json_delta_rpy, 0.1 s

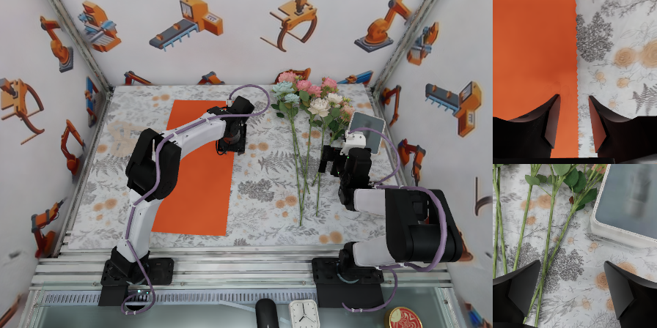R 358 -330 61, 90 -11 -43, -11 -99 4, 92. L 409 37 39, 40 -2 -92, -8 -100 -1, 40. Camera -111 -2 852, 50 -1 -87, -1 -100 1

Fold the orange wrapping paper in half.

{"left": {"position": {"x": 0.5, "y": -0.3, "z": -2.6}, "rotation": {"roll": 0.0, "pitch": -0.3, "yaw": 0.0}, "grip": 0.43}}
